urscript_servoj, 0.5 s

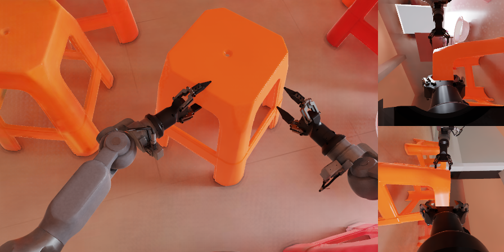R joints -152 -12 72 99 -12 -2 48, 540 -316 433, 89 46 -5, 4 3 100, 97. L joints 20 -62 29 -75 46 -23 -6, 605 -122 428, 45 -89 -4, -3 3 -100, 81. Camera 124 26 1251, 42 -8 -90, -19 -98 0
servoj([-2.6446, -0.2128, 1.2503, 1.7192, -0.2023, -0.0319, 0.8317]) # right
rq_move(0) # right
servoj([0.3435, -1.0843, 0.5021, -1.3161, 0.7969, -0.3932, -0.1001]) # left
rq_move(42) # left

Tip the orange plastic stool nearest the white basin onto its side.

servoj([-2.6520, -0.2906, 1.2691, 1.6640, -0.1428, -0.0318, 0.8240]) # right
servoj([0.3434, -1.0843, 0.5013, -1.3159, 0.7957, -0.3921, -0.0990]) # left
rq_move(149) # left
